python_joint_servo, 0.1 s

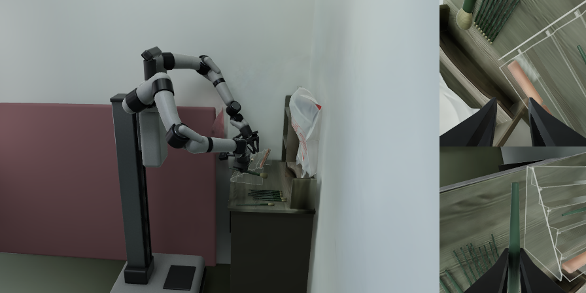R joints -33 38 -48 -93 -48 -45 -47, 417 -29 112, 1 50 -86, 18 85 50, 10. L joints -84 34 -110 -86 -7 3 -10, 479 96 166, 45 -32 -83, -52 67 -53, 31. Camera 463 -1760 865, -8 94 -34, 100 9 0
right.servo_j([-0.579, 0.672, -0.833, -1.629, -0.845, -0.782, -0.816])
right.gripper.move(0.010)
left.servo_j([-1.458, 0.597, -1.921, -1.497, -0.119, 0.056, -0.181])
left.gripper.move(0.031)

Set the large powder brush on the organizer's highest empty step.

right.servo_j([-0.577, 0.585, -0.733, -1.524, -0.963, -1.016, -0.714])
right.gripper.move(0.000)
left.servo_j([-1.444, 0.569, -1.907, -1.454, -0.180, -0.018, -0.138])
left.gripper.move(0.032)
